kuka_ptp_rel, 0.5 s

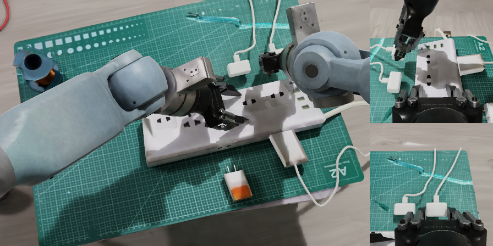R joints 0 48 -66 87 111 -18 47, 540 -192 54, 43 1 -90, 3 -100 0, 39. L joints -4 -70 75 -68 -47 14 26, 457 -109 48, 2 -63 -78, -100 -3 0, 50. Camera 137 65 1088, 29 -6 -96, -20 -98 0

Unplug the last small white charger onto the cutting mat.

R: PTP_REL {A1 -1.11, A2 0.95, A3 -0.09, A4 -1.76, A5 -0.99, A6 0.55, A7 -1.05}
R: GRIP(18.3)
